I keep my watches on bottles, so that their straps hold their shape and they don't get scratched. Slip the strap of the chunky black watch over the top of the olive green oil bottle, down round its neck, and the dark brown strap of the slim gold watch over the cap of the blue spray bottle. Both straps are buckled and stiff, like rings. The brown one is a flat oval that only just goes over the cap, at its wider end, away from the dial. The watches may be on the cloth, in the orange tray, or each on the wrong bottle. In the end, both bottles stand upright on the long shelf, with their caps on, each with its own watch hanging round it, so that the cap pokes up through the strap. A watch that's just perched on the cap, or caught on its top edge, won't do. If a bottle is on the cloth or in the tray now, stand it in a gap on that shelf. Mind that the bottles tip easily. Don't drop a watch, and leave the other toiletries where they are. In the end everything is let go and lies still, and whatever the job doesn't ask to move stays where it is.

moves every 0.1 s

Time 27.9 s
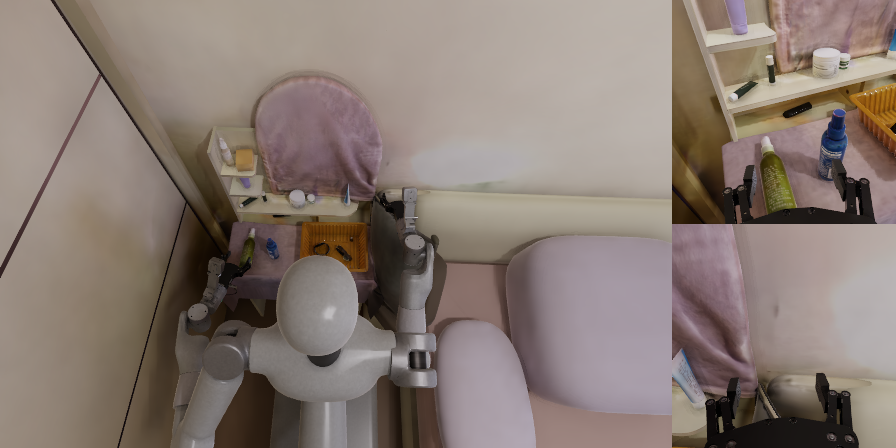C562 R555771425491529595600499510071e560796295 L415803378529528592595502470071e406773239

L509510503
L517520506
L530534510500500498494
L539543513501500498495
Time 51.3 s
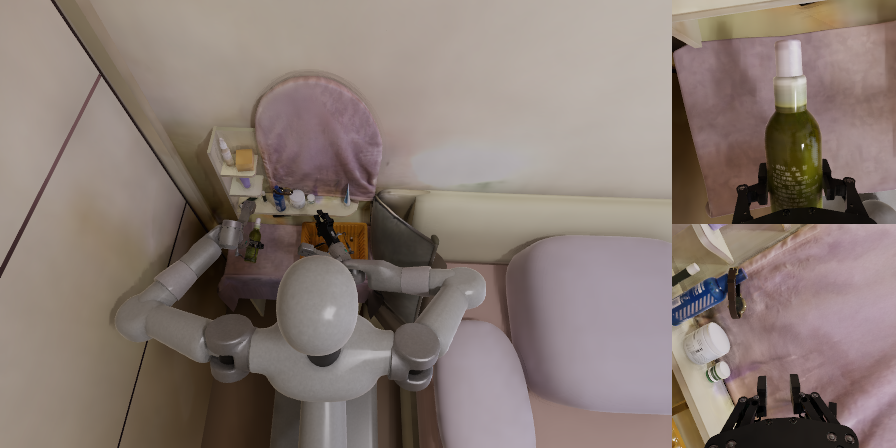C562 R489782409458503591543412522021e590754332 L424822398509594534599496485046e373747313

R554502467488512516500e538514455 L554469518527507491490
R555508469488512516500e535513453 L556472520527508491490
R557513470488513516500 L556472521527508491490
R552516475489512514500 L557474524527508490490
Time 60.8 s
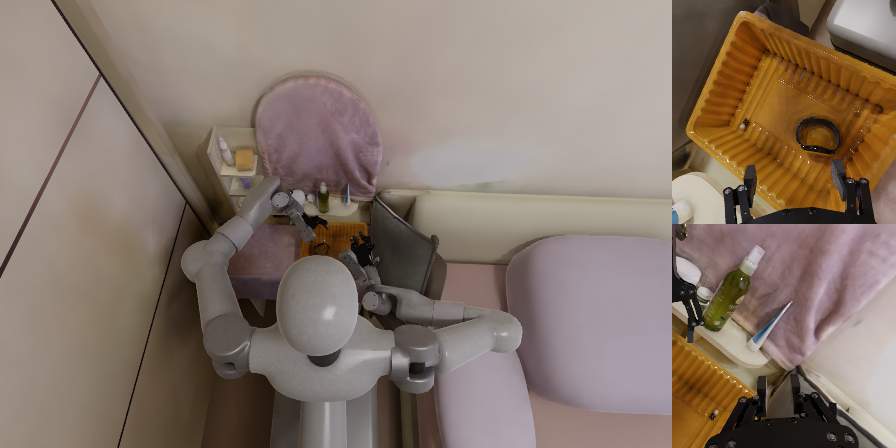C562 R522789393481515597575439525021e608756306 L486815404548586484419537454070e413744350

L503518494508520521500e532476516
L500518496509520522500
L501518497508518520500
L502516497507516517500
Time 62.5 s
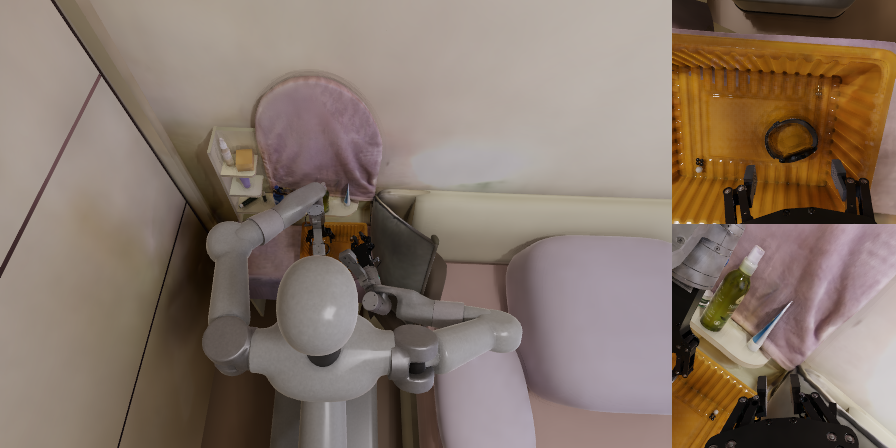C562 R522789393481515597575439525021e608756306 L488825402507599489401506489070e431735357

L499516497507499498500
L499526495505499498500
L501532494502500499500
L502529495
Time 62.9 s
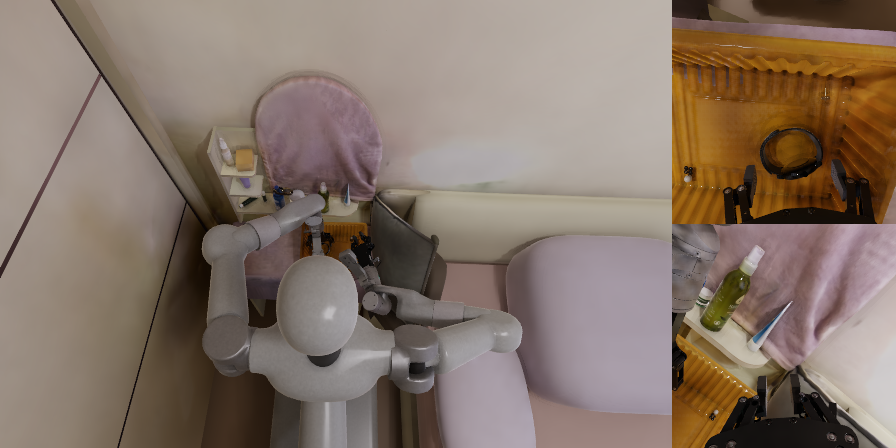C562 R522789393481515597575439525021e608756306 L488835402509600497401509489070e428738356

L502522495
L501513498
L500507498
L501503498500500500460
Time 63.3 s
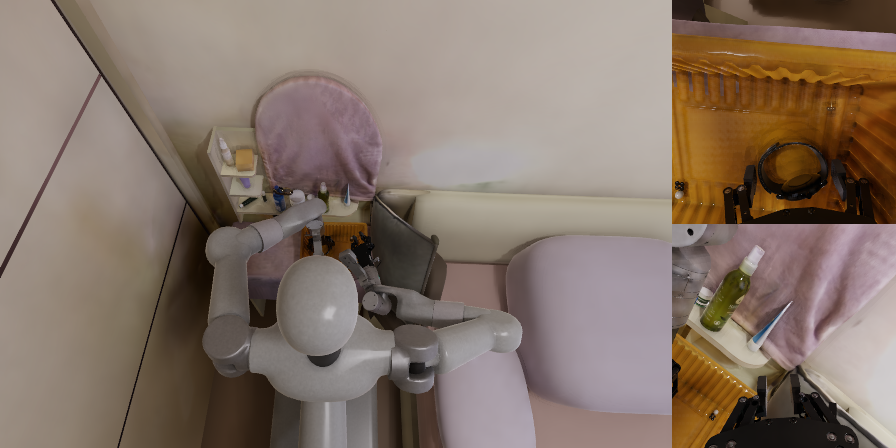C562 R522789393481515597575439525021e608756306 L488839401509600497401509489065e429741355

L501502498500500500460
L501502498499500500460
L500502498499500500460
L500502498500500500460
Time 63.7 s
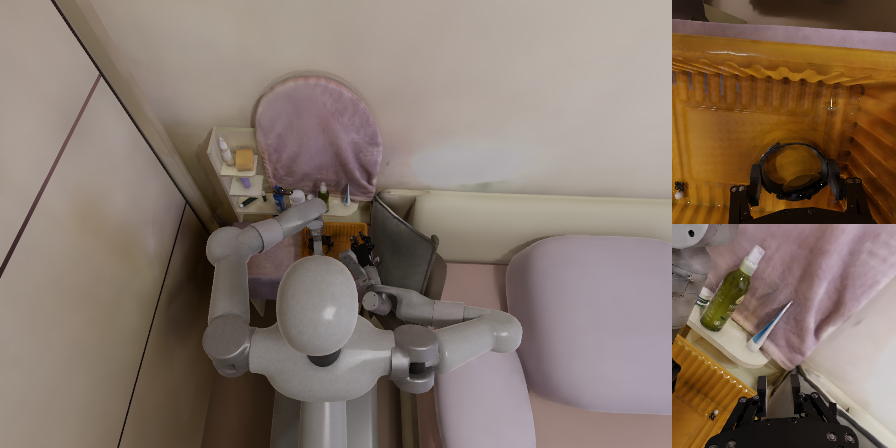C562 R522789393481515597575439525021e608756306 L488839401509600497401509489060e429741355

L500502498
L500501498
L500501498
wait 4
L501496499
L501490499499500500490
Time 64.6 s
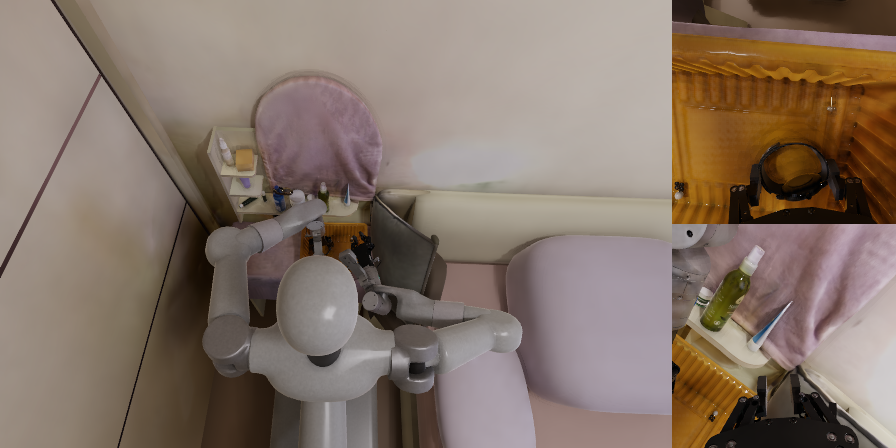C562 R522789393481515597575439525021e608756306 L488839400509600496401508489060e429740355

L501473501
L500457506
L501448509502497498490
L501447509502496498490
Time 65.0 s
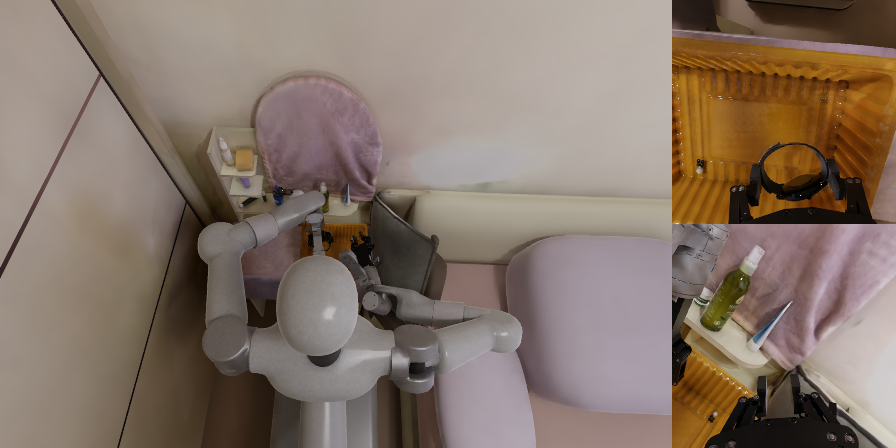C562 R522789393481515597575439525021e608756306 L488824399510599495401509487060e425733356

L500447516500486495490
L501447522498476492490
L498449525498471491490e486473497
L498450524498471490490e485472496
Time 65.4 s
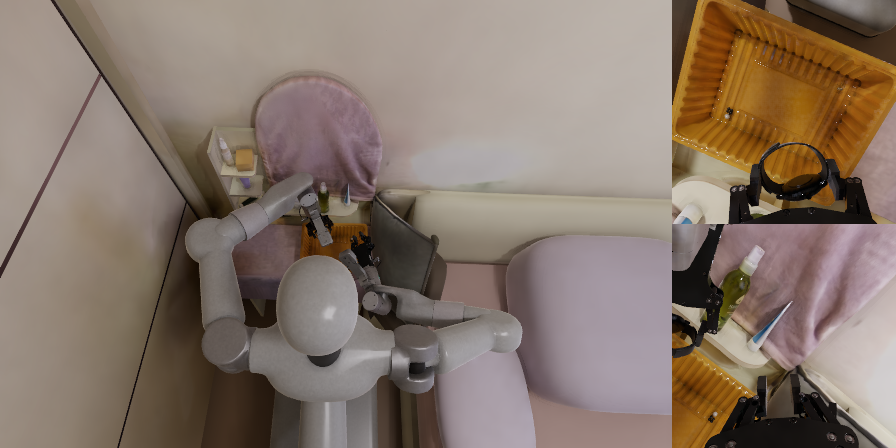C562 R522789393481515597575439525021e608756306 L489806405522597495413518455060e419725355

L495452524498472491490
L497455521497472491490
L499457520497472491490
L499459520498472490490
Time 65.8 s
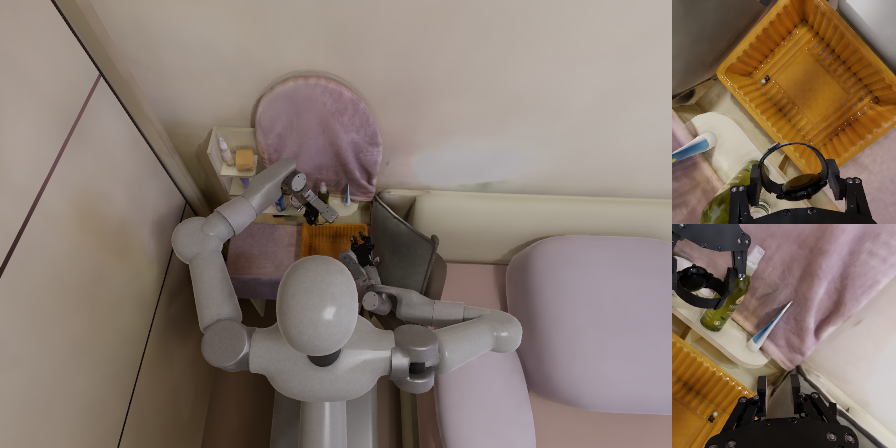C562 R522789393481515597575439525021e608756306 L488790412535594501441523423060e413720353

L499463520498472490490e486485493
L500465520498472490490e487486493
L498469521498472491490
L499471520497472490490
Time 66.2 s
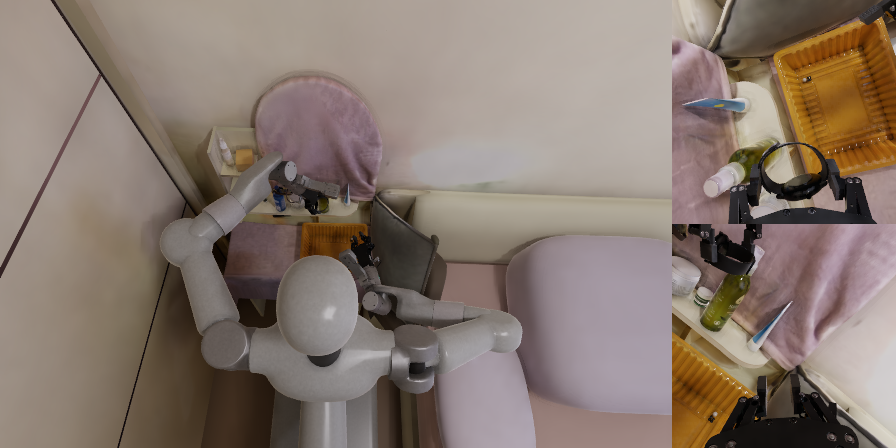C562 R522789393481515597575439525021e608756306 L488779420545588513481524405060e408717350

L501474520497472490490
L502477520497472490490
L502482519497473490490
L502484520497473490490
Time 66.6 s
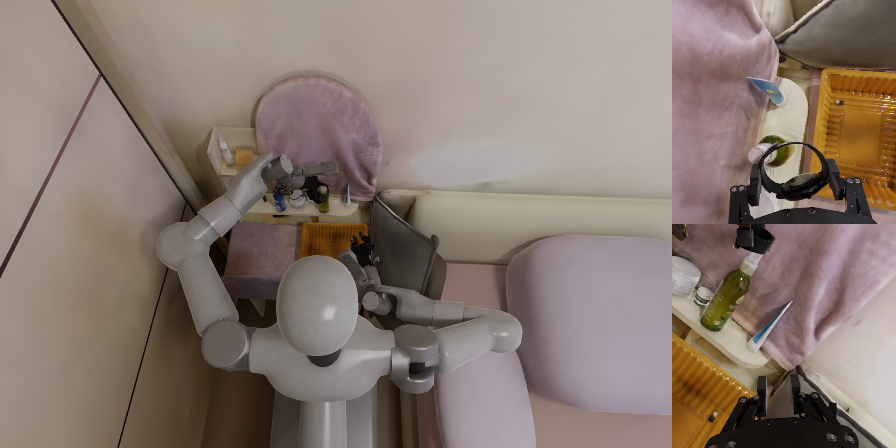C562 R522789393481515597575439525021e608756306 L488772428549583528524519405060e405720349

L503486520496473490490
L504487521496472490490
L505489519497475491490
L505491515497479491490
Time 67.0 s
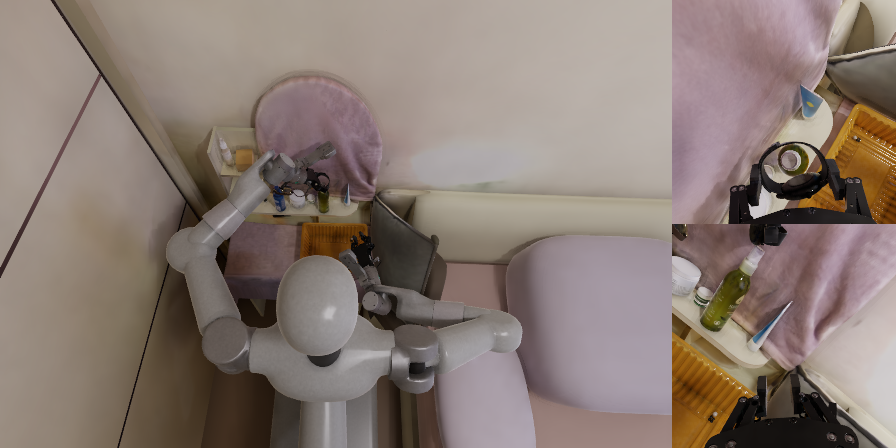C562 R522789393481515597575439525021e608756306 L489768436545579542560509420060e407728351

L504493510498486494490
L503495507499492496490
L502495505500496498490
L500496502e499494500
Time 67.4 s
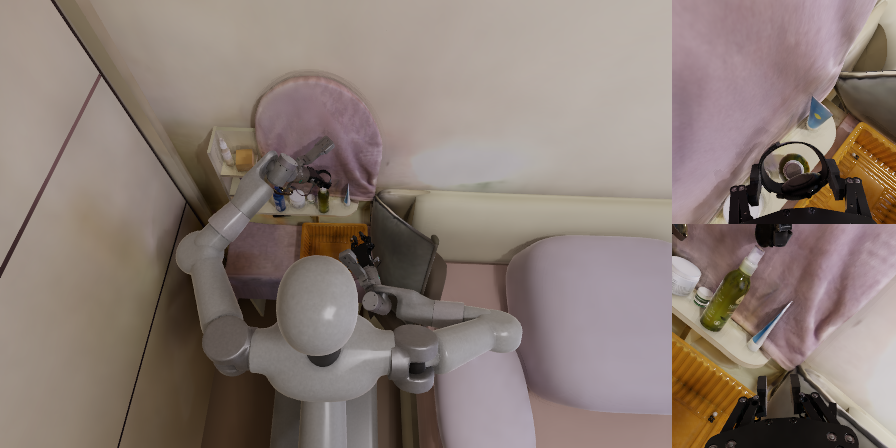C562 R522789393481515597575439525021e608756306 L490768438544577545568504427060e409733351

L500495501e498492500
L497494504
L498494503
L498494503
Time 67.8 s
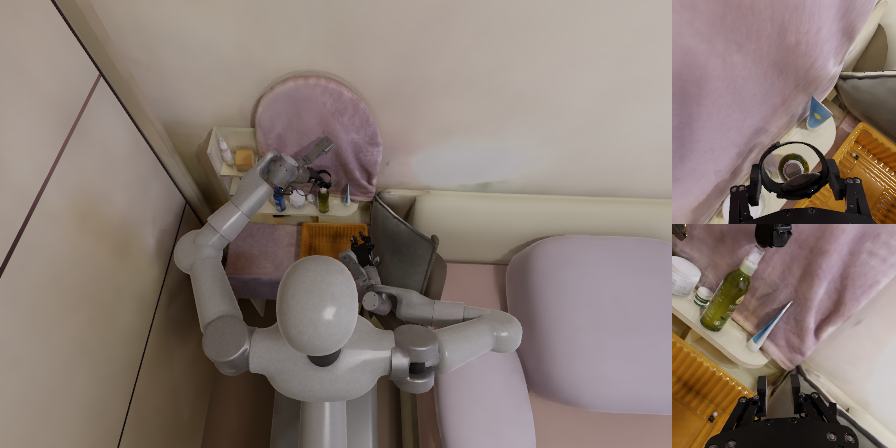C562 R522789393481515597575439525021e608756306 L490768438544577546568504427060e409732351

L500495501
L500497501
hold
hold
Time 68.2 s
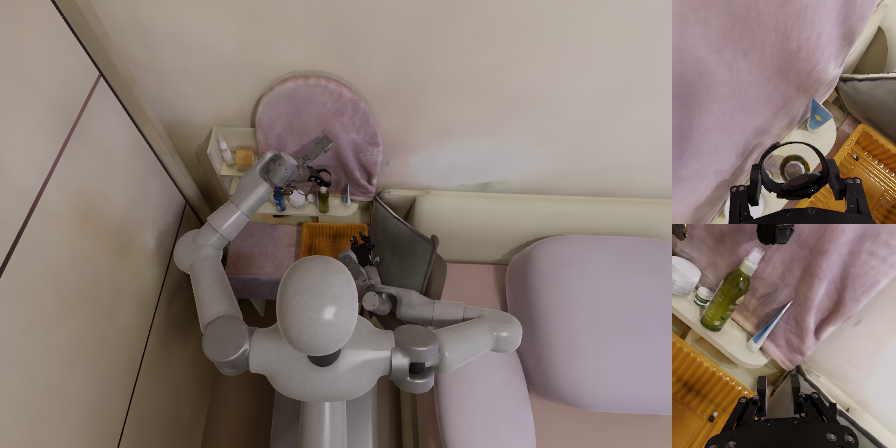C562 R522789393481515597575439525021e608756306 L490767438544577546568504427060e409731351

hold
hold
L497500496497500501490
L494500491494500503490
L496501494496500503490
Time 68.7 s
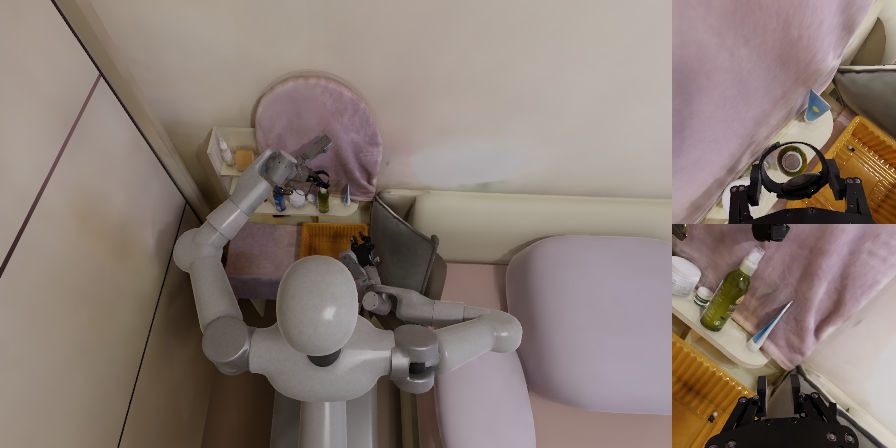C562 R522789393481515597575439525021e608756306 L488767436542580543568503427060e409730352

L500504498e498486499
L500513500e495489498
L496519502
L498521500
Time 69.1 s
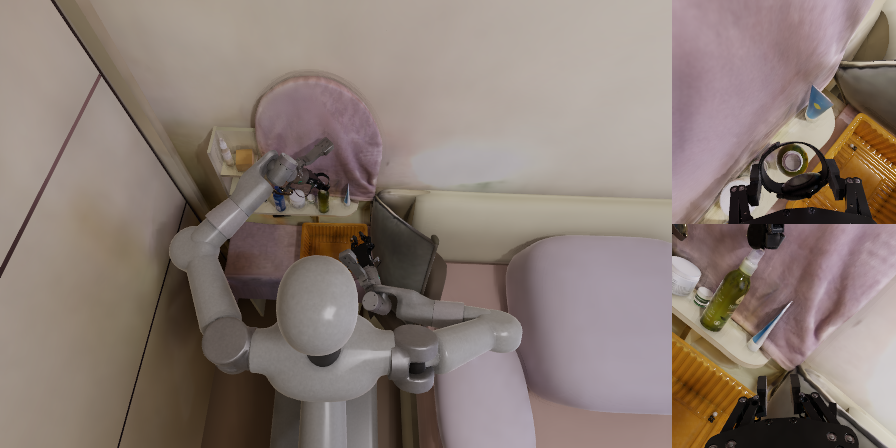C562 R522789393480515597575439525021e608756306 L488770436542580542568503427060e408727351

L500520498
L499517499e497496499
L500511499e498491499
L497506501
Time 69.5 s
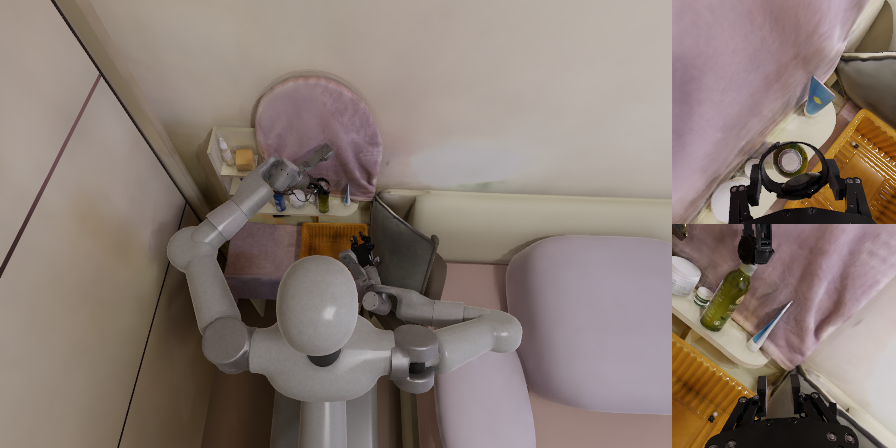C562 R522789393480515597575439525021e608756306 L489777436542581541568502427060e408727351

L499506501
L500509500
L500510499e499495500
L500510499e499493500
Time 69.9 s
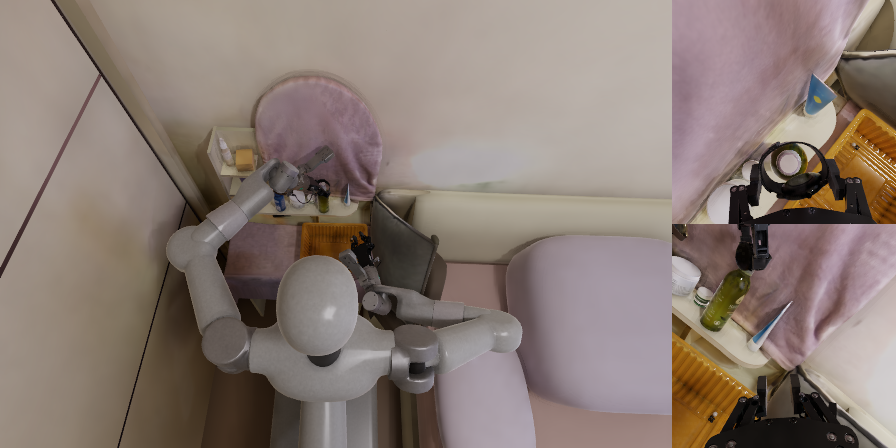C562 R522789393480515597575439525021e608756306 L489780436542581541568502427060e408727351

L498507501
L499504500
L500502500
hold
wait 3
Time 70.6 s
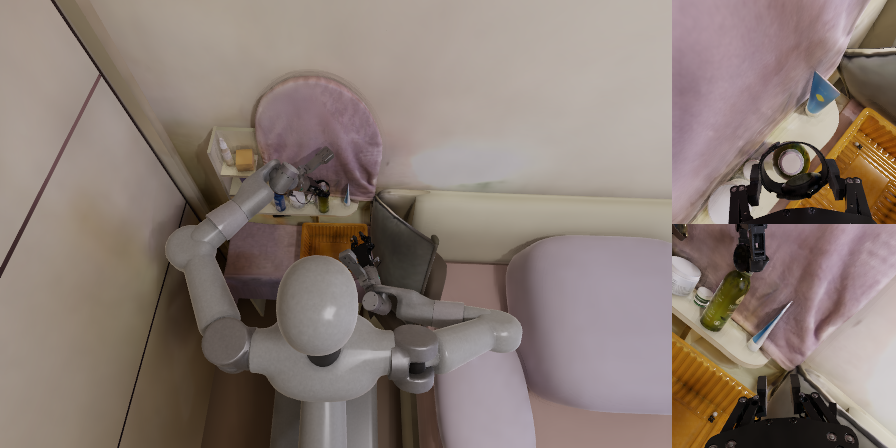C562 R522789393480515597575439525021e608756306 L489781436542581542568503427060e408726351

L500501499500500500514
L500501499500500500512
L500501499500500500510
hold
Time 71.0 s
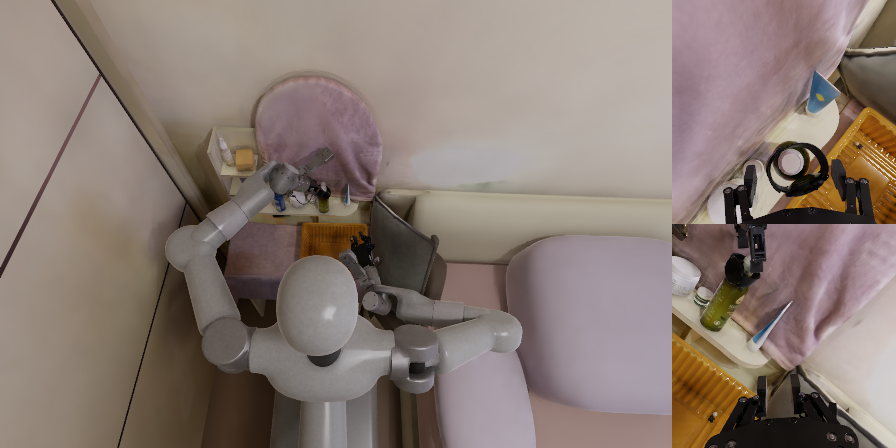C562 R522789393480515597575439525021e608756306 L489781436542581542568503427070e407726351

hold
hold
hold
L496492496
L491484491
